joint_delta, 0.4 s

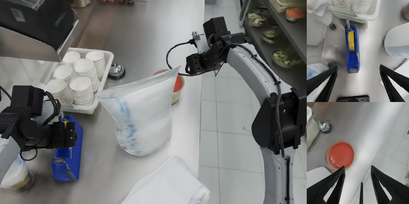R joints 12 127 124 -55 -9 -1, 540 -172 174, 49 26 -83, 30 -95 -11, 60. L joints -5 71 65 -60 2 -5, 280 282 182, 40 -6 -91, -1 -100 6, 97. Camera -83 33 805, 60 -5 -80, -8 -100 0

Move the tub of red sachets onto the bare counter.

R494478501488486490500 L493495511498487486501
